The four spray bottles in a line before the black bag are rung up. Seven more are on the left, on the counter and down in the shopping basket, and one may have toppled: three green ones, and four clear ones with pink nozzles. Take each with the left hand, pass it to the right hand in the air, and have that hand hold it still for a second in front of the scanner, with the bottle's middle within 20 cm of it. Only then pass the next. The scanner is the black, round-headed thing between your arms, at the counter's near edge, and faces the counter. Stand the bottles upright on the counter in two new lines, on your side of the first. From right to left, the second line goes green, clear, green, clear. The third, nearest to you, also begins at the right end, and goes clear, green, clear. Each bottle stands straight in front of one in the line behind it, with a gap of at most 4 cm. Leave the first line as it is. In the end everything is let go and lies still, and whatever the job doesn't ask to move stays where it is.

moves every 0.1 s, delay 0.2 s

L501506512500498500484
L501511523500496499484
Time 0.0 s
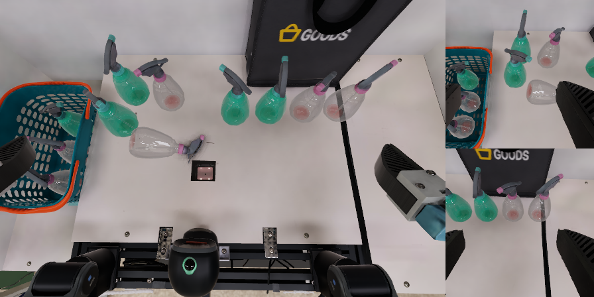C574 R562559269499564577600497504094 L421559272504564577600497498095

L500518535499491499491
L500521542499488499500
L500520539499488499500
L500520538499486500500
L501522538498485500500
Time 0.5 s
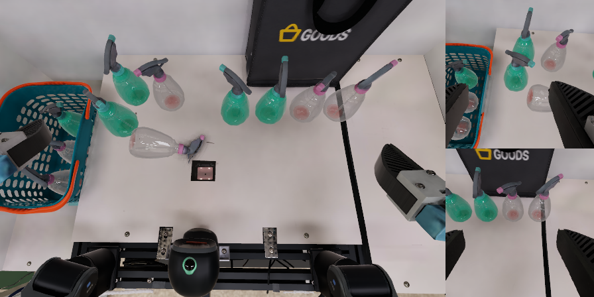C574 R562559269499564577600497504094 L421566281498566575600496506079

L501524540498484499500
L501525541498484500500
L503523538499486500500
L504520533500488501500
L504513528501490500500
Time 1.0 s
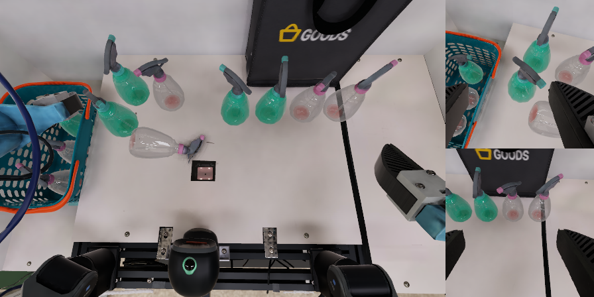C574 R562559269499564577600497504094 L421577295482571568596498527079

L503506520502494500500
L503504518502495500500
L504504516502496500500
L504504516501496500500
L504504514501497500500
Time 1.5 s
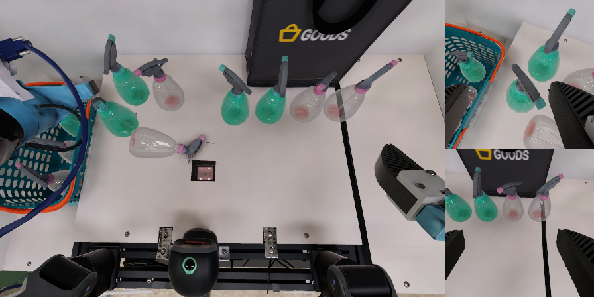C574 R562559269499564577600497504094 L421583303473572564592499539079

L504503513501497500500
L504503512501497501500
L503504512501497501500
L503504511501497501500
L502502508
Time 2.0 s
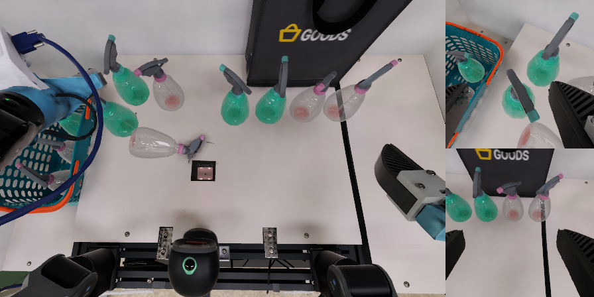C574 R562559269499564577600497504094 L422585308470572563590500544079

L502500505
L501499504
L501499503
L501499503
L501500503
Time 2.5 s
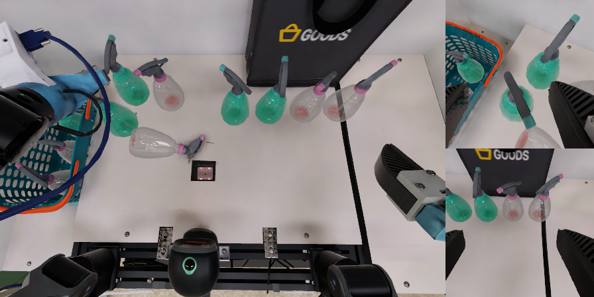C574 R562559269498564577600497504094 L423586309468571562589500546079

L500500502
hold
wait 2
L499512503
L499525506
L498532508
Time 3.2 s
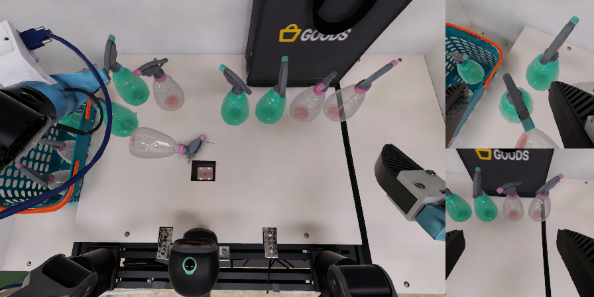C574 R562559269498564577600497504094 L423586310468571563589500546079

L498534508501501500500
L497527507
L498521506
L498513504
L498507502
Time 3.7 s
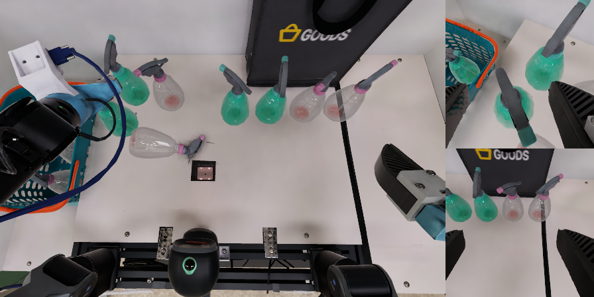C574 R562559269498564577600497504094 L423597312468570563589500545079

L498504500
L498503499
L498503499499500499460
L498503499499500499460
L499503499499501500460
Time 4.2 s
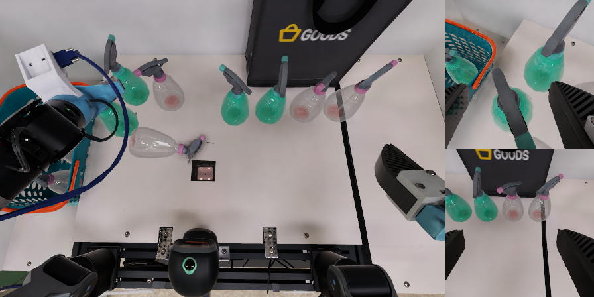C574 R562559269498564577600497504094 L422599313468570564589500545072

L501502499499501500460
L501502499499501500467
L500501499500500500485
L500500499500500500489
L500500499500500499489
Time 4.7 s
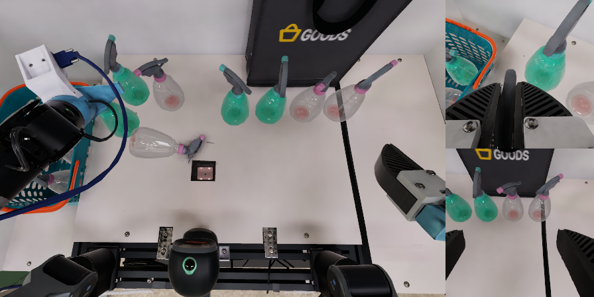C574 R562559269498564577600497504094 L422599313468570564589500545012

L500501499500500500489
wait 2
L498488499499498499490
L496476500499496499490
L499463499500500500490
L501454497501504502490
L503452496502507503490
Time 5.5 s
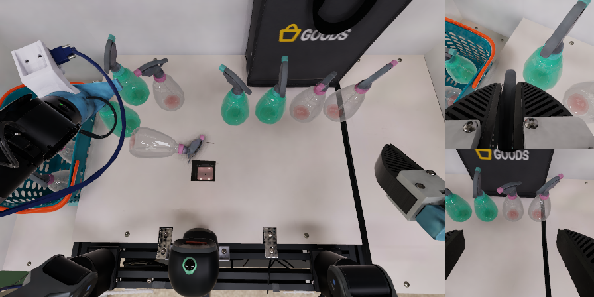C574 R562559269498564577600497504094 L423596313469571563589499546012

R494502502499496499465 L510455493504513504490
R489505504499493499465 L516460490504519505490
R482508507498488498479 L524465486504524505490
R477511510497485497500 L528468485505526505490
R473512513497482497500 L532471484505526504490
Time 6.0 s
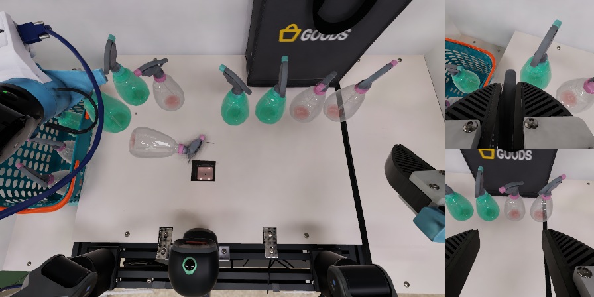C574 R560559269496564577600497508061 L425582310475569568595502532012

R472512515497481497500 L534475483505526504490
R472513514498480497500 L535480481504527504490
R472513513498481497500 L535483480504527504490
R473514508500481497500 L536487479504527504490
R473515504501481497500 L536489478504527504490
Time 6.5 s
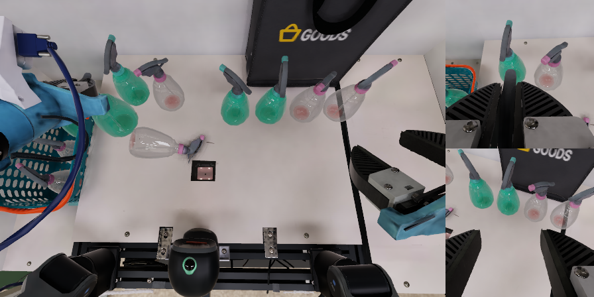C574 R550564273480568570594494532060 L437574303497566575600507497012

R472515500502481498500 L536492479504527504490
R472514499503481498500 L535493479504526503490
R472514498504481499500 L535496480504526503490
R472513497505481499500 L535498480504526503490
R472512496506481499500 L534500480504526503490
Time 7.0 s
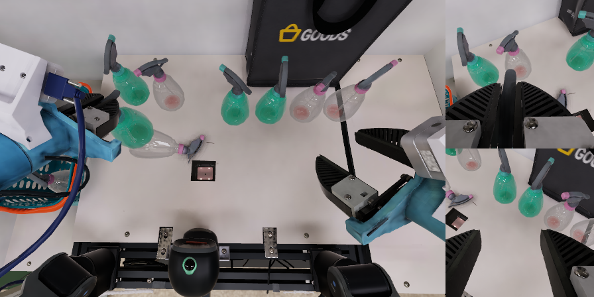C574 R540571273466569563583490555060 L450574294520566572592513462012

R472511496506481499500 L534501480504525502490
R473511495506481499500 L534502480505525502490
R473512495506481499500 L534502480505525502490
R473512495506481499500 L534502479506526502490
R473512495505481499500 L534502479505526501490
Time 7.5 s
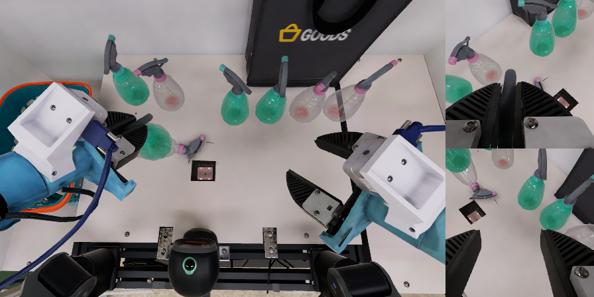C574 R529577270451568555565485575060 L462578285540567562573518434012

R473512494505481500500 L534502479505526501490
R473514495505481500500 L534502479505525501490
R473515495505481499500 L534504480505525501490
R475514496504483499500 L532506482503524501490
R482511498503488500500 L524504488502517501490
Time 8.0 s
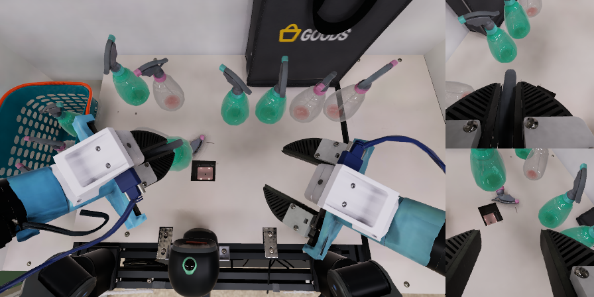C574 R519582267439565545542479588060 L474582276557567547544523413012

R485509499502490500500 L521503489502515501490
R486508499502491500500 L518503489501513501490
R487508499502492500500 L517504489501513501490
R489507499501494500500 L516503490500512501490
R492505500500496501500 L512501492500508501490
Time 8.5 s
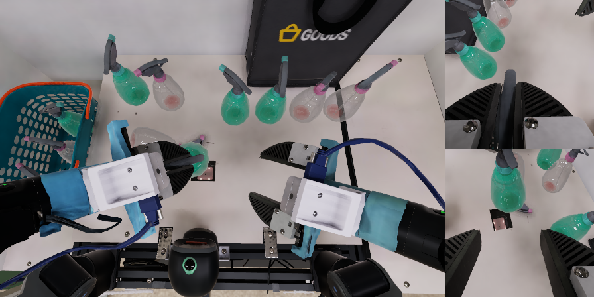C574 R512586265432564536525474593060 L483585271565567535523527406012

R493504500500497501500 L510501493500507500490
R493505500500496500500 L510499494500507500490
R493505500501496500500 L511500493500508500490
R493506500501496500500 L511501493500507500490
R493505500501496501500 L511499493500507500490
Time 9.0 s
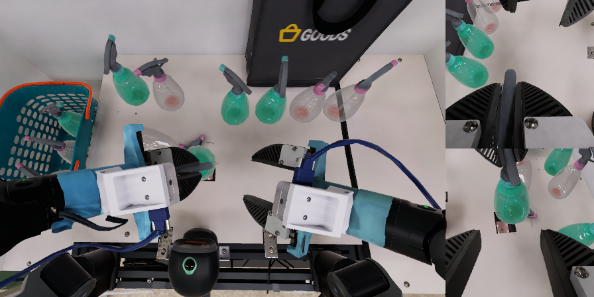C574 R509588264430564533519473594060 L486587268567568529513528405012

R494504501 L509498495500505500490
R496503501 L506497497500504500490
R497503502 L505496498
R498503502 L505495498
R498502502 L505494499
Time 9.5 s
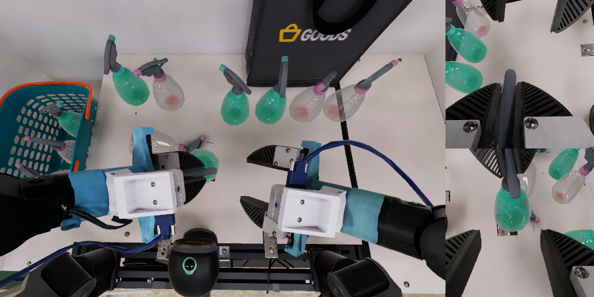C574 R508589264429563531515471595060 L488588267568569525507528404012

R498502501 L504494499
R499502501 L504496499
L502498499
hold
hold
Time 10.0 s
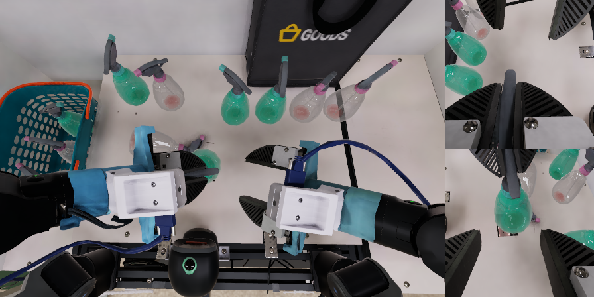C574 R507589264429563530515472595060 L489587266569568524506528404012

hold
hold
R487503503499495499500
R475507506500490498500
R467507508501487497500
R466503510502488498500
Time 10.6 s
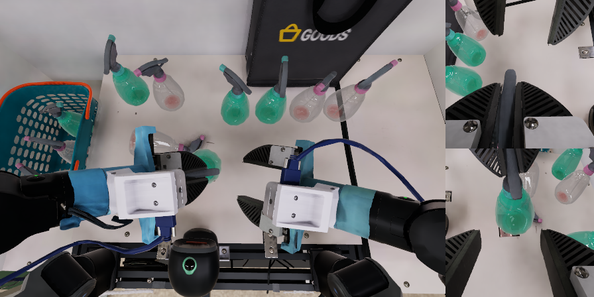C574 R505591264428564527512473596060 L489587266569568524505528404012

R476500508502492499500
R479498507502494500500
R480498506502495500500
R481498506502495500500
R484497506502497501500
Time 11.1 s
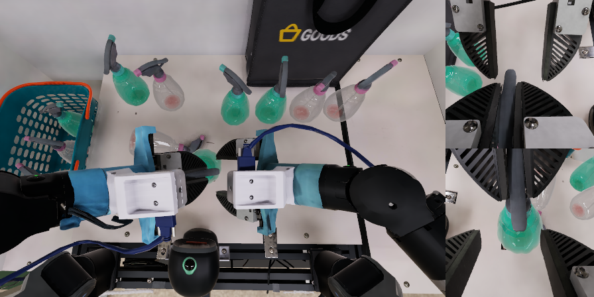C574 R495596267428568516498475597060 L489587266569568524505528404012

R486497505
R487496504
R488496505
R491495504
R491495504
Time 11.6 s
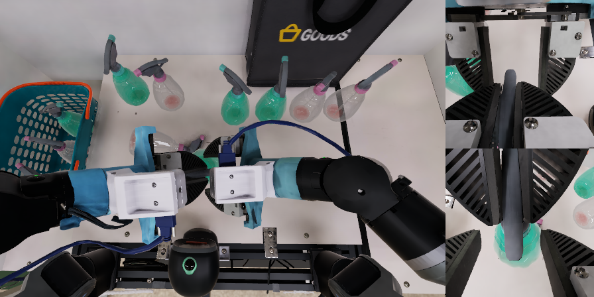C574 R489598268428568514494474597060 L489587266569568524505528404012

R491495504
R490495504
R493494503
R495493502
R497493502501501501460
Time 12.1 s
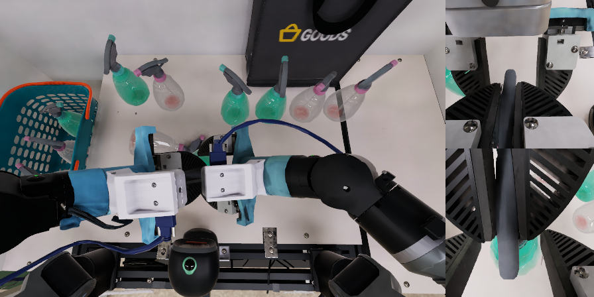C574 R486599269428568514494474596060 L489587266569568524505528404012

R497493502501501501460
R498494502501500501460
R498494501500500501469
R498494501501500501470
R499495501500500501470
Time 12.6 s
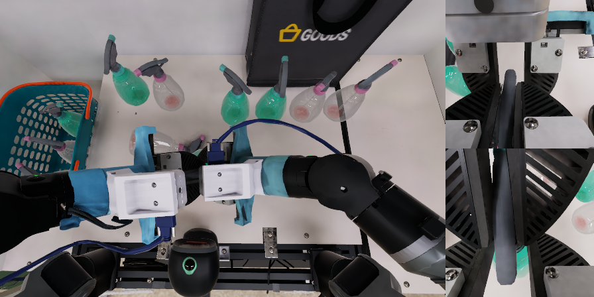C574 R486598269428568514495474596031 L489587266569568523505528404012

R499495500
R499496500
R499496500
R499497500
R499497500
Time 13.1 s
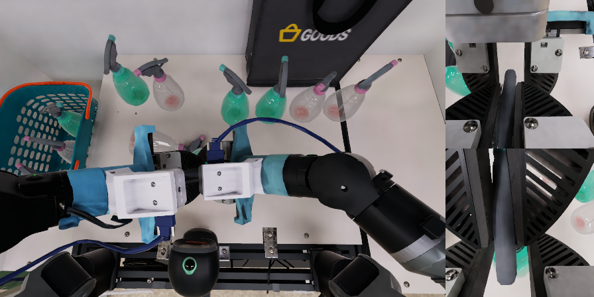C574 R486598269428568515494473596031 L489586266569568524505528404012

R499497500
R499497500
R499497500
R499498500
R499498500 L500501499500500500533
R499498500 L500501499500500500533
L500501500500500500525
R503506498 L500498502500499500506
